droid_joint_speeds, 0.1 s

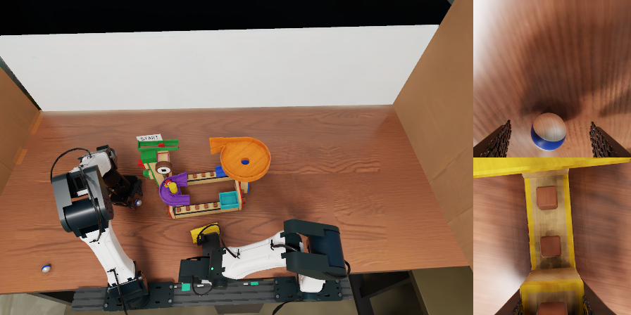R joints 87 92 47 -34 24 71, 88 31 35, 41 11 -90, 27 -96 0, 31. L joints 16 113 72 -56 13 -59, 315 309 26, -5 -24 -97, 97 -25 1, 56. Camera -150 -30 964, 56 -2 -83, -4 -100 0

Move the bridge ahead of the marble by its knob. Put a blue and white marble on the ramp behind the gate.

[0.00, 0.00, 0.00, 0.00, 0.00, 0.00, 1.00, -0.01, 0.00, -0.04, 0.05, 0.00, -0.01, 0.46]
